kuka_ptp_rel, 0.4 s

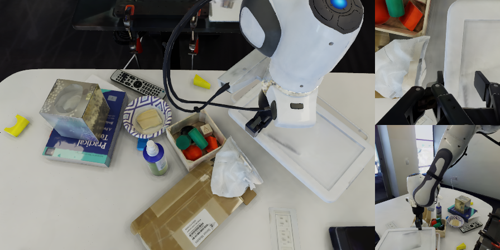R joints 22 40 2 -113 -3 152 -18, 546 247 152, -2 -1 -100, -67 74 1, 45. Camera 810 64 687, -45 0 -89, 1 100 0

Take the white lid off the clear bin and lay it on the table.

PTP_REL {A1 0.07, A2 1.18, A3 -0.05, A4 0.52, A5 -0.05, A6 0.66, A7 0.06}
GRIP(44.5)
